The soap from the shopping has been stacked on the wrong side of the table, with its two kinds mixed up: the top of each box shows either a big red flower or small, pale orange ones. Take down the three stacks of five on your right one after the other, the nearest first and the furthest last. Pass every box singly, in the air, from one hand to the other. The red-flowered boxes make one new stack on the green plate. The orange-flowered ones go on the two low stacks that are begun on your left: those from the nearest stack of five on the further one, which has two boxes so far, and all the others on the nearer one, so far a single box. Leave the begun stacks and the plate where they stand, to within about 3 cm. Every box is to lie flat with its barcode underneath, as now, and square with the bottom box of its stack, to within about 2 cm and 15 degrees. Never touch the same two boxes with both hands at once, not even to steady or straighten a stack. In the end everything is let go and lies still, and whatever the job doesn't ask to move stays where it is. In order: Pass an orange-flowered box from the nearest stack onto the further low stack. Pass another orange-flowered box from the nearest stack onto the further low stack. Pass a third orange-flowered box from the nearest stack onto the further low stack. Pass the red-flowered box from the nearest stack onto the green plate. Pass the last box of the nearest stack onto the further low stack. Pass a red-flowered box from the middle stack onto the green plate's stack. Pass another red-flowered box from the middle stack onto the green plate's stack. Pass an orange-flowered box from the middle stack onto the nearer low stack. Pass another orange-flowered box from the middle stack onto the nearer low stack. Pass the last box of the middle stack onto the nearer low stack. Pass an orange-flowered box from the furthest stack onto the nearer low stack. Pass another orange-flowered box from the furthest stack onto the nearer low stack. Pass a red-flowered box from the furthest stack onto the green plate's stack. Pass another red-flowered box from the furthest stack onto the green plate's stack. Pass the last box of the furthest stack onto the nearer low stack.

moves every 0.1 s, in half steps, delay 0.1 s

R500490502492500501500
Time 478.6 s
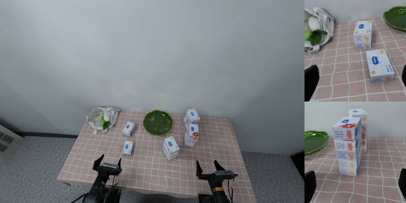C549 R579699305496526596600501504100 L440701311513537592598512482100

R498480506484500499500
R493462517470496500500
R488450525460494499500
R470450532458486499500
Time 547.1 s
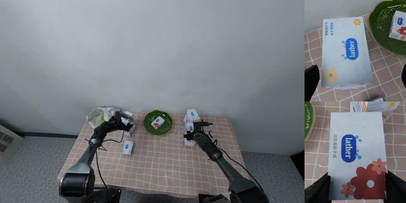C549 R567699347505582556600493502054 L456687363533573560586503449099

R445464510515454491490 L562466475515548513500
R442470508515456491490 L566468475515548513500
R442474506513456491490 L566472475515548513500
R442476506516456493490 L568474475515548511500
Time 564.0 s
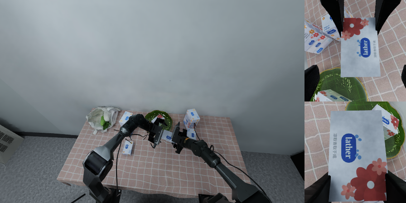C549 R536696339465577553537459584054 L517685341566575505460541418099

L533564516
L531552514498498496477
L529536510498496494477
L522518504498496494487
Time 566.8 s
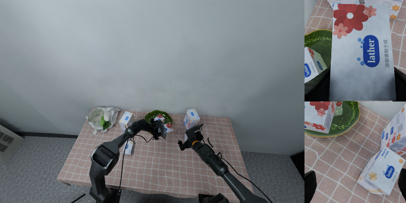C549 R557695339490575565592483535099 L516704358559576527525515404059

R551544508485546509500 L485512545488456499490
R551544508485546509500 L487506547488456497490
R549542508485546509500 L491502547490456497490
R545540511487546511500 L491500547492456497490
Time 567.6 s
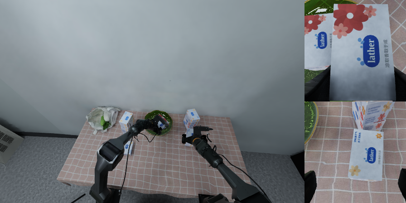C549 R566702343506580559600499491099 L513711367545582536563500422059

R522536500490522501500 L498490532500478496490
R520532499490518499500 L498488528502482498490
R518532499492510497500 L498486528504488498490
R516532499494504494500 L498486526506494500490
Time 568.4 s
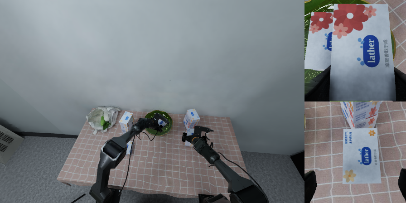C549 R568707345510581557598502481099 L513714372541583538571497429059

R509526491492500495500 L493482515506498500490
R509524491494500494500 L493482515506498498490
R509522491494500494500 L493482515506498498490
R509522491494500494500 L493482515506498500490
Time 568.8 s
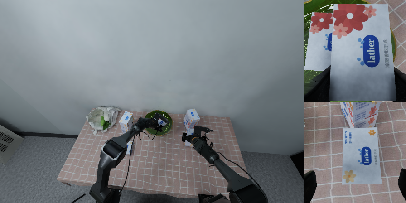C549 R569707345510581557598501480099 L513714372541583538571497429059

R507520491494500496500 L495482512506498500490
R506512496 L499484510506500498490
R504506498 L498486506
L498488506
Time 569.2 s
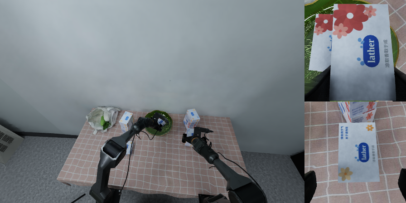C549 R569710344511583555598500480099 L512713374541582539571498429059

L502490502
L502496500
hold
hold
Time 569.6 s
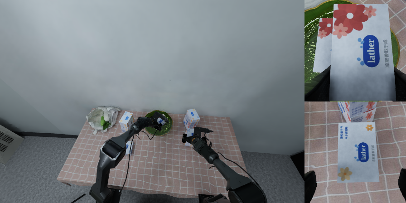C549 R569710344512583555598499480099 L512711374542581540571499429059

hold
hold
hold
R502512504502500500500 L495504512
R503522508506500500500 L490504527
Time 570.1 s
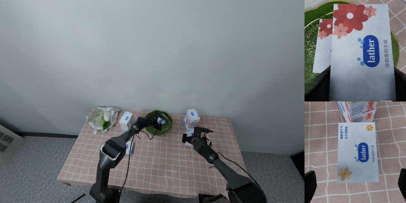C549 R570710344512583555598499481099 L512711374542581540571498429059

R503530512510500499500 L487506539
R501530516512500501500 L485514543
R499530516514498501500 L485534541496502504490
R497528516514498501500 L485550541494502504490
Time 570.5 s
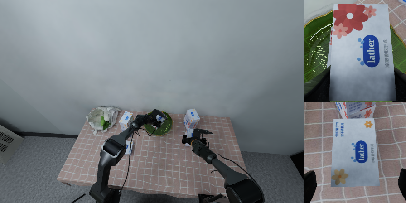C549 R571716345513580558598498481099 L510711382543580542571499430059

R497526516512498501477 L488550529494502504490
R497522516510500501477 L491544519494502502490
R497514512506500504488 L497532508
R499508510 L500522506
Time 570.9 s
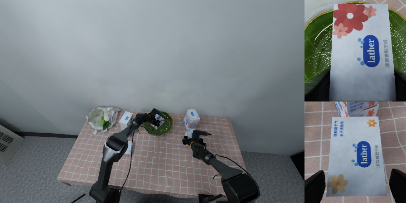C549 R570720347512577563598500482077 L508717386542581541570500429057

R498504506502500502460 L500514504498502500522
R498502502502500502460 L500510504498502500522
R498500502502500502460 L498510502498500500519
R498500500500500500460 L498512500
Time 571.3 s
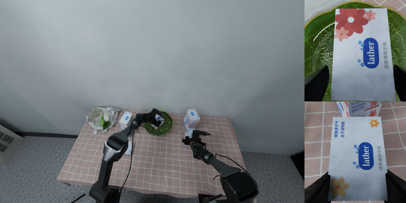C549 R571721348512576563598500482054 L509717386543581541570499428078

R498500500500500500460 L498516498
R498500500500500500460 L498514498
L498512498
R496486500500498500490 L494498494
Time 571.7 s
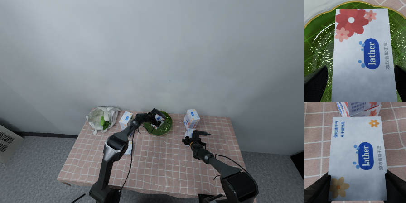C549 R571721348512576563598500482054 L509718386542581540570499428078

R496472500502494500490 L489482489
R488456501504482496490 L487464481502508504522
R480442505508472493490 L486450473504516506522
R471436510511462491490 L487446465509526511512
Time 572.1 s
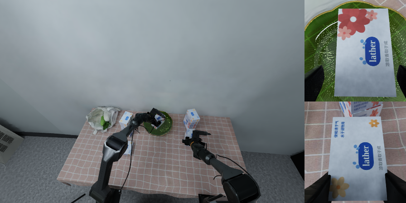C549 R570718347509577563599497489054 L508714385543581540569500427098

R463436513513458491490 L487448459511532513500
R453438513513456491490 L491454455511534515500
R449440514515454491490 L492456452511534515500
R447444512515454491490 L494456450511534513500
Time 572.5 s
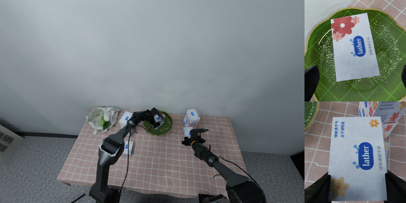C549 R565712347500575566599491511054 L506706380544581539555509417099

R443446512515452491490 L498458446511536515500
R439446513515452491490 L500460444511536515500
R437446513516452493490 L502462444511536515500
R435446513518452493490 L506462439511536515500
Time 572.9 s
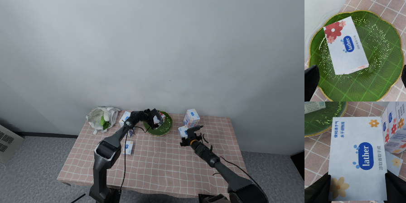C549 R558709347488575565592484535054 L505699374546581537540518410099

R433444513520452493490 L508464439511538515500
R433444515520452495490 L507464437511538515500
R435444515520452495490 L505466437511538515500
R435448515518454493490 L507468437511538515500
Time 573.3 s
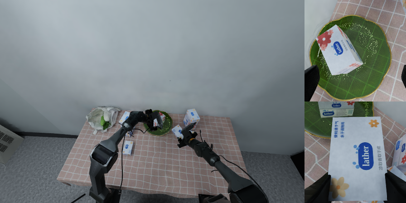C549 R549705348474573563579478558054 L506692367547581534521527406099

R437456513515454491490 L507470437511536515500
R439462511515454491490 L509470437511536515500
R438464509513454491490 L507470435511536517500
R436466509513454491490 L509472435511536517500
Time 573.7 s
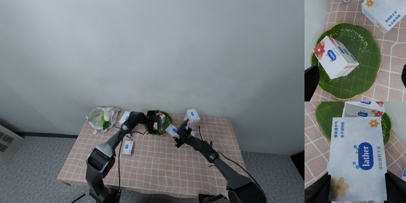C549 R540701349462572559559470575054 L507686359548582531502534406099

R440468508512458493490 L508476439509534515500
R454472507512470495490 L507482453507526512500
R460474507510472495490 L509488459507524510500
R464474507510476497490 L511492465507522510500
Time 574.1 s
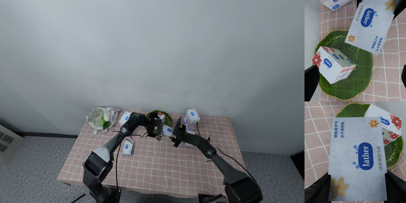C549 R533700350455572553542465584054 L508683352547584528486538409099

R467474508508476497490 L513492465507522510500
R470476506508480499490 L512492469505518510500
R478478506506486502490 L508492477504514506500
R480478505506488502490 L505498486504508504500
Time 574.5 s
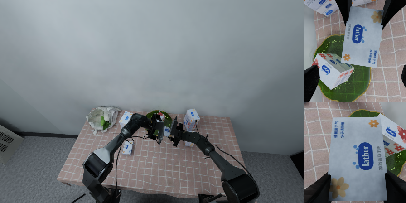C549 R530699351451572548531463587054 L510683349547585526477540411099

R482478507506486502490 L501504492502506502500
R482478507506486500490 L502510496
R484478505506486500490 L502514498
R488478507506492502490 L504512496
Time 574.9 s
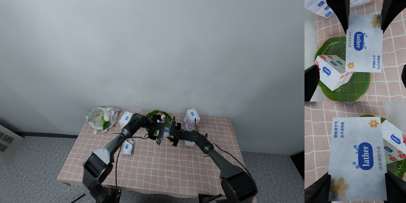C549 R527699351448573545524462589054 L510683349547584526475541412099

R492478507506494502490 L504510494
R494480506506498504490 L504510494
R494478506504500504490 L503510492
R496478506504500506490 L503510492
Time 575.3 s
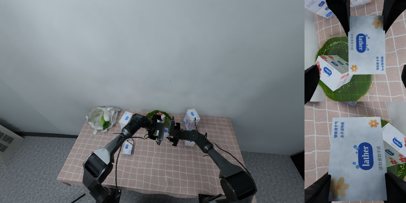C549 R527699351448573544521461589054 L510683349547584527475542413099

R496480506 L503510492
R498486504 L502508494
R498490502 L502504496
R500494500 L502502498
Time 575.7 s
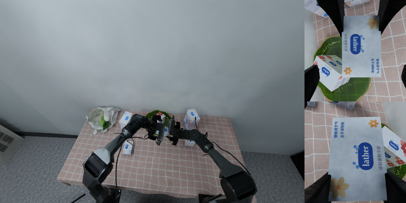C549 R526698352446571545522460589054 L510684349546585526475541412099

R500496500
hold
hold
hold
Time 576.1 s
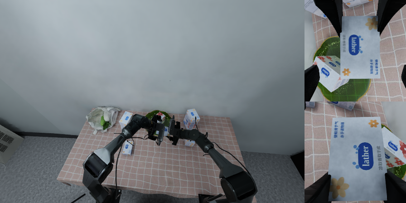C549 R526697352446571545522460589054 L510684349547585526475541412099

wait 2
L504518506
L509534513
L514552521498500498500
L516562525
L512552521498498496477
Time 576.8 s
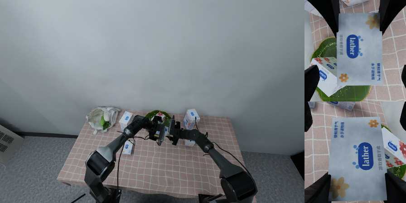C549 R526697352446571545522460589054 L513691351547585525474540412099

L509538517498498496477
L507522512500498498487
L503512512
L499506508500498498460
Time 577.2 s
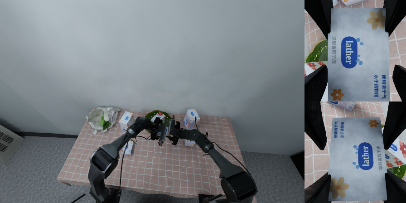C549 R526697352446571545522460589054 L514697353548584524475540412077

L498502504500498498460
L498500504500498500460
L496502502498500500460
L496500502498498500460
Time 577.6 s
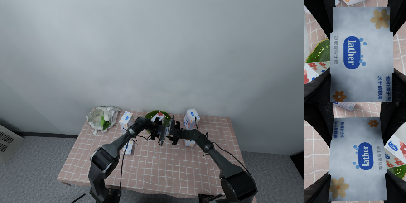C549 R526697352446571545522460589054 L515697353549584525475540412055

L496500502498500500460
L496500500498500500460
R504500500500502500540
R508500499500502500540
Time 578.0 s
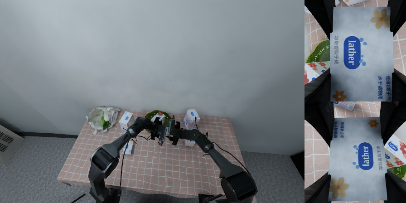C549 R526697352446571545522460589060 L515697353549584524476540412055

R520496493498508500539 L484500503498492500490
R529500490496514500519 L474496506500486496490
R541506485490526505500 L462498499498472494490
R549516482488534505500 L454496495497460492490
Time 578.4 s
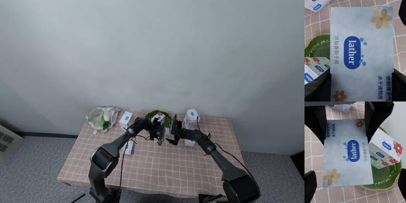C549 R529693351447569549529460587099 L510700352546586523480535409055

R553522484486540505500 L455494489495452488490
R553526486486542505500 L455496487497450490490
R553528488484544507500 L455500485497450490490
R553532490486544507500 L457500483497450490490
